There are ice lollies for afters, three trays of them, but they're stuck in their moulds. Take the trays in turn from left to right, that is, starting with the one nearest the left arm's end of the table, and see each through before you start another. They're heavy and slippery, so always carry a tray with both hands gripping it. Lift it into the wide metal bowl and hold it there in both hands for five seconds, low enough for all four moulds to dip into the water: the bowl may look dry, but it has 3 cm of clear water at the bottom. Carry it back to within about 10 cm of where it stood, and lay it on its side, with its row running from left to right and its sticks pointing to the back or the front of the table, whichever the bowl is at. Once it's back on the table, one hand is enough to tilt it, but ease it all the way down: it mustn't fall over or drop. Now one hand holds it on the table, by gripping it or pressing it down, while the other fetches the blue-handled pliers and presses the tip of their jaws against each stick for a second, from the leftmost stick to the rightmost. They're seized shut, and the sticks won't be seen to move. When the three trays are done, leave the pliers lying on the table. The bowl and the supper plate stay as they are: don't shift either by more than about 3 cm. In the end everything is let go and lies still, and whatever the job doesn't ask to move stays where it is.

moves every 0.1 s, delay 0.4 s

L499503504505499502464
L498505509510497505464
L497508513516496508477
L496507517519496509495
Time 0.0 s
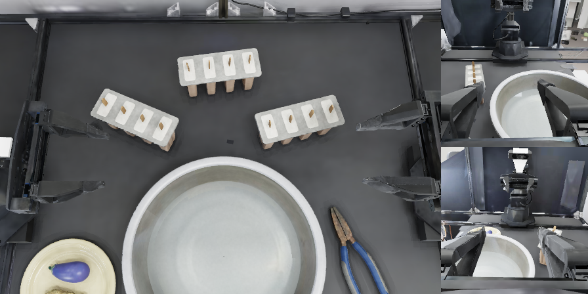C573 R546619286400494496496498600063 L463627287600504499499498400063

L497504517519496510500
L497501517520497510500
L497501517520498510500
L497501516520499511500
R496503501500500500473 L498500516519500511500
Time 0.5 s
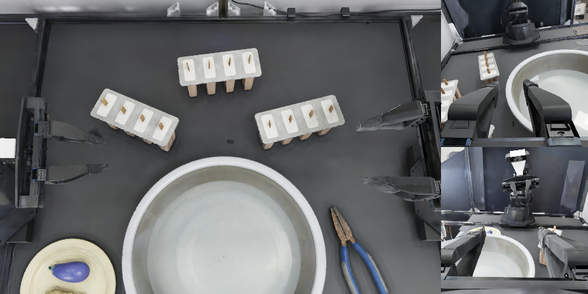C573 R546619286400494496496498600063 L462632290599516504501518402028

R493504503500500500473 L498499516518500512500
R485510506500500499483 L498500516517501513500
R479514508 L498501516516502514500
R473517510 L498501515515503514500
R469518512 L498501515514503514500
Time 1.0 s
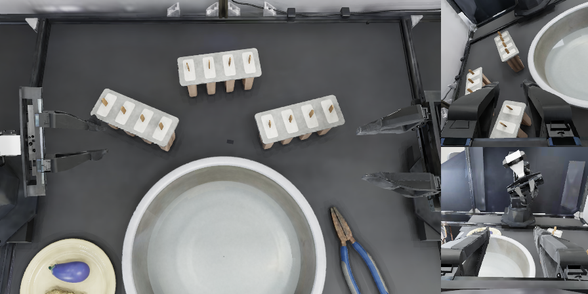C573 R545619286400494496496499600046 L460636297594531511495547412028

R467516513 L499500514513504515500
R467514513500500499500 L499500514513505515500
R469510511498502495500 L499500514512506515500
R472509510497503491500 L498501514511506516500
R474509509497503489500 L498500514510507516500
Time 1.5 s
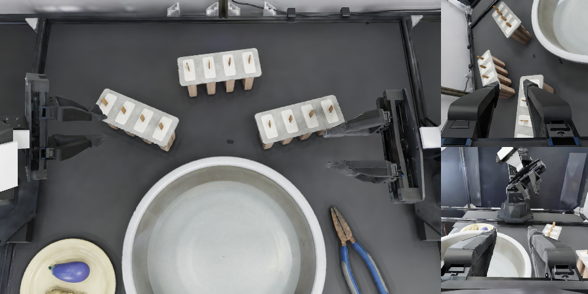C573 R535627290400496496497498600036 L459639302586549517477565428028

R475508508497503488500 L498501514510508516500
R475508508497503488500 L498500514509509516500
R476507507498503489500 L498500514508509516500
R476506506498503489500 L499500514506510516500
R477506506497503488500 L499500514506511516500
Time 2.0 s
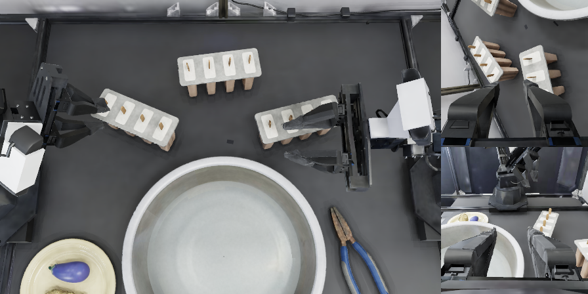C573 R523635296400509500501501600036 L458643308572567519451568446028

R477505506497504488500 L498500514504511516500
R476505506498504489500 L498500513503512516500
R477504505498504489500 L498500514502513516500
R477504505498504489500 L498501514501513516500
R476503506499505490500 L498501513499514515500
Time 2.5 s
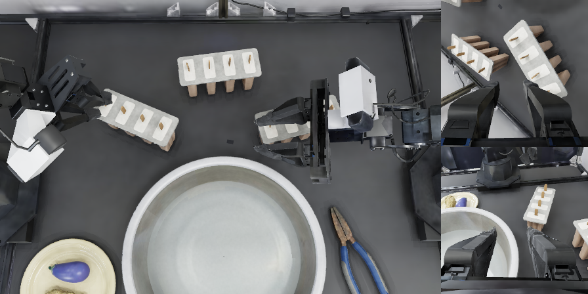C573 R514642300405530505508506600036 L456647313554582517425556465028

R476502506499505490500 L498500513498515514500
R476503506498505490500 L497500514497515514500
R476503505498505490500 L497501514496515513500
R476502506498506490500 L497501514494515513500
R475502506499506490500 L497501514493515512500
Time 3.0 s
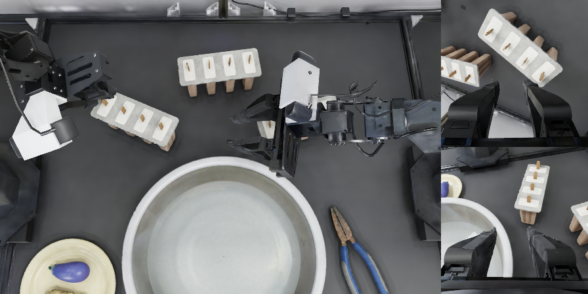C573 R505648304414549511517507598036 L454651318533594509407534486028

R474501506499506491500 L497500515492515511500
R474502506499507491500 L497501514491516510500
R473502507499507491500 L497501515490516509500
R473500507500507493500 L497501514490514508500
R479496504500505496500 L498499510493510505500
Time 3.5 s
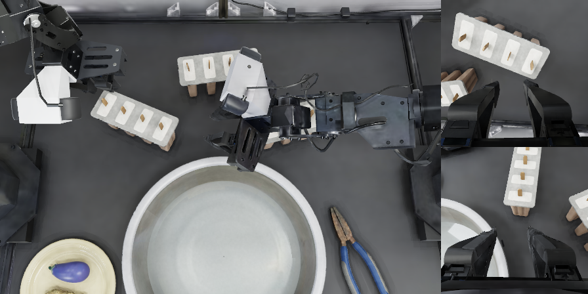C573 R496655308427566517528506596036 L452654324512599495401512509028

R483494503500503498500 L498499507493509504500
R485494502500502499500 L498500506493509503500
R486493501500502499500 L498500506493508503500
R488491501 L499497505494506502500
R490489500 L499498503496503501500
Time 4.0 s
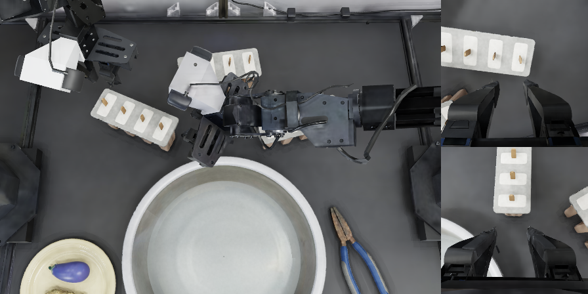C573 R488662311440577522538503592036 L451658329495598481405501530028

R491486500501500504500 L499499501498502500500
R492487500501500503500 L499500500
R492487500501500504500 L499501499499502499500
R492486500501500504500 L498502498
R494485500501500504500 L498501498
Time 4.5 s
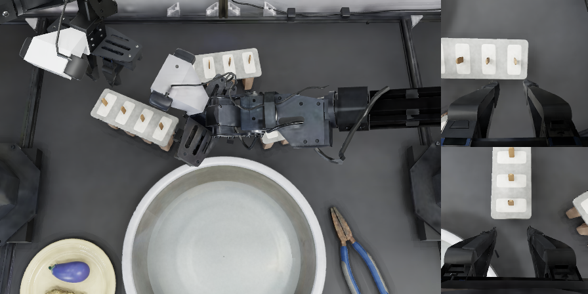C573 R484666312444580523540502592036 L450661330487595472408499540028

R494483500501500504500 L498498498
R494482499501500504500 L498497498
R494482499501500504500 L498496498
R495482499501500504500 L498496498
R495483499501499504500 L498496499
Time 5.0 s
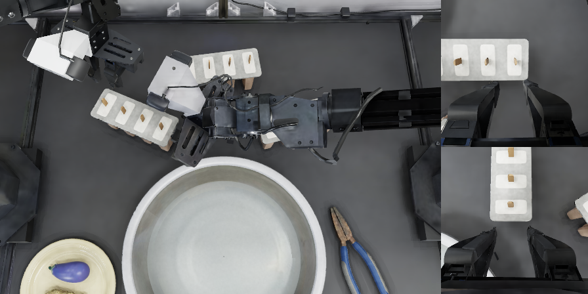C573 R484667313445580523541502591036 L450663330486595472409499541028

R496484498501499504500 L498496498
R497486498500499503500 L498496499
R498488499 L499496500
R499493500 L499497500
R500498500 L500498500
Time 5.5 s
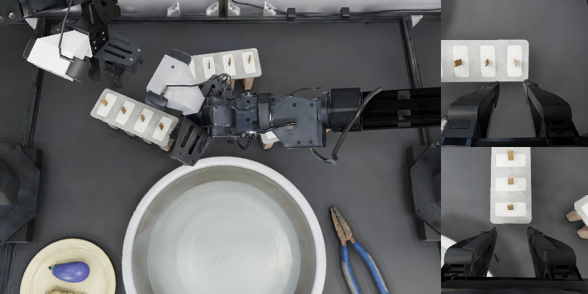C573 R483666313444580524541502591036 L450663330486595471409499541028

hold
hold
hold
hold
R496507502 L497507497499500501500
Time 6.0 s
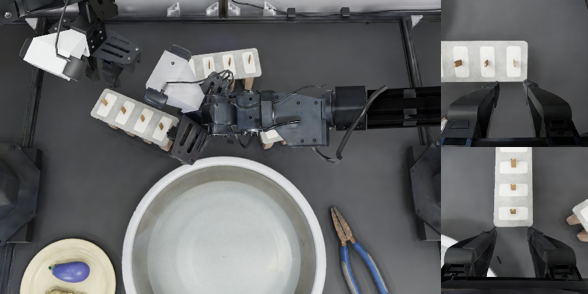C573 R482663313442578523540503591036 L450662330487595471409500541028

R491514505 L494515494
R487521506 L494520493
R488527507 L495520493
R489525507 L496517494
R492520507 L498513495
R494518508 L499510496
R495517508 L500509496
R496516507 L500509496
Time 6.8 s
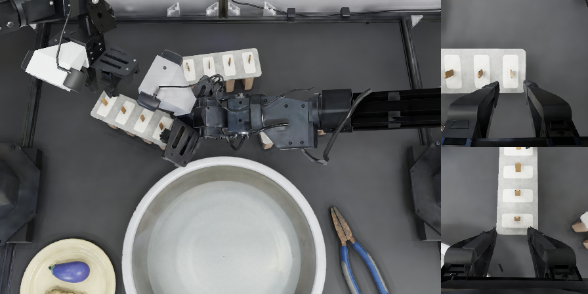C573 R478667313441577523539503592036 L447668328486594471409499541028

R496516507 L500508496
R497513506 L500506497
R497514506 L501507497
R497515507 L501509496
R498513507 L500508496
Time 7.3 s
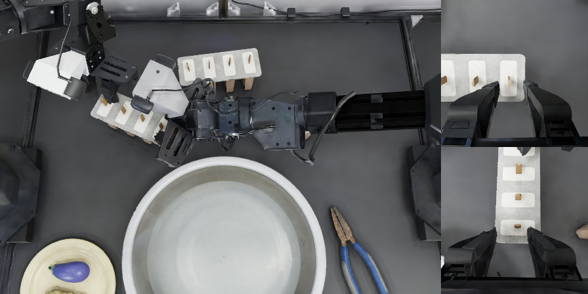C573 R475671314441577523539503592036 L446672327486595471409499540028

R499510506 L500505496
R500508505 L501504497
R501508505 L502504497
R501509505 L502504497
R501509504 L502504497
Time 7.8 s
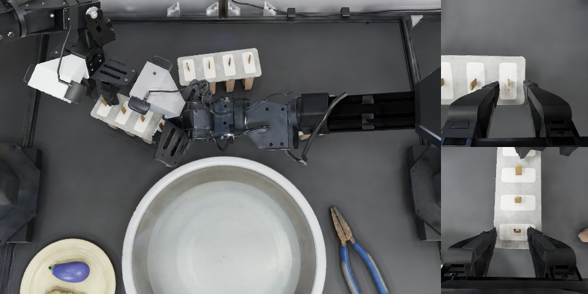C573 R474673314441577523539503592036 L446673326487595471408500540028

R501507504 L501503498
R501503503 L500502499
hold
hold
hold
hold
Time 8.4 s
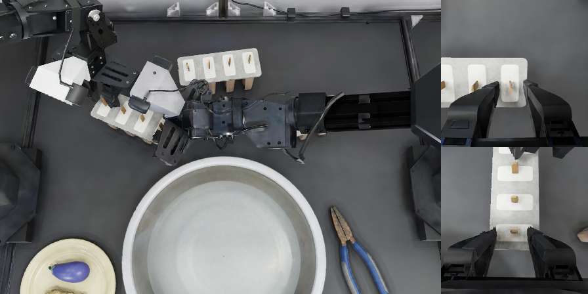C573 R474675316442578523540503592036 L446674326486595471409499541028

R500501499500499500464 L500500500500501500472
R500501499500499500464 L500500500500501500472
R500501499500500500478 L500500500500500500485
R501501500500500500493
R501501501501500500492
R501501501501500500492
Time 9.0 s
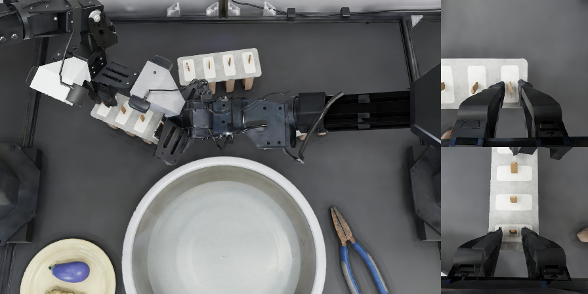C573 R474675316442578523540503592015 L446674325486595471409499542009

R500498500 L500497500
R500494500 L500494500
R501488500 L500487500
R501481500 L500481501
R501483501 L501482502
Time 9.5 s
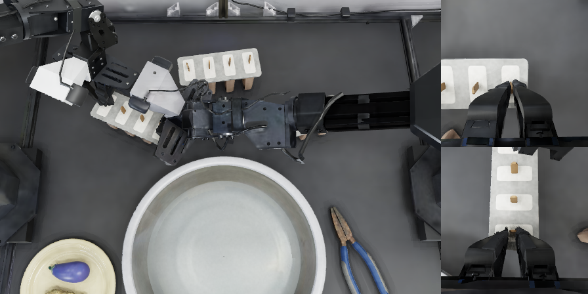C573 R474675316442578523540503592008 L446674325486595471409499542003

R501486501 L501486503
R501490501 L501490503
R501490501 L501491503
R501491501 L501491503
R501491501 L502491503
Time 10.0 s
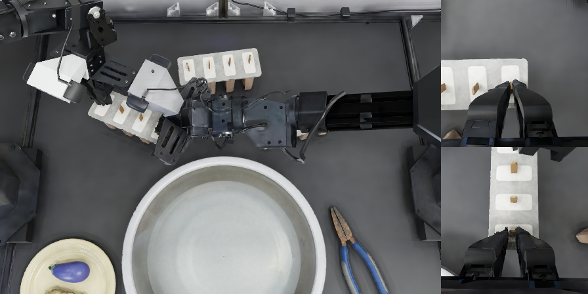C573 R474673315442578523539502592008 L446672325485594469409499542003

R501493501 L501494503
R500495501 L501496502
R500496501 L501498502
R499498501 L500499502
hold
